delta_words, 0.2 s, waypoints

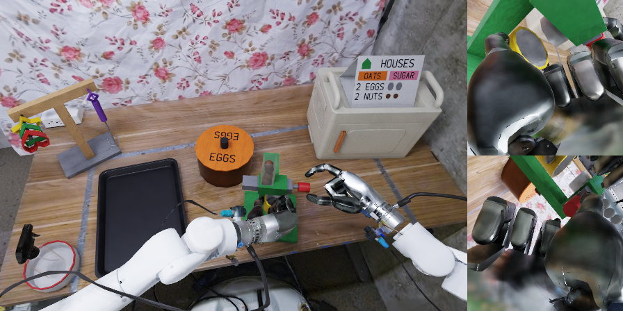R 192 640 387, -98 18 10, -10 0 -100, 48, tips -2 -143 241, -2 -204 242, 9 -149 145, 31 -153 139, 49 -153 126. L 111 711 391, 12 35 93, 99 0 -12, 59, tips -38 139 229, -40 212 227, -17 158 128, 3 162 122, 21 171 111. Camera 885, 0 80 61, 100 0 0

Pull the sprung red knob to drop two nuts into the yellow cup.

R left 16 up 1 ccw 1 close 43t504487496i505517497 L close 43i500500500
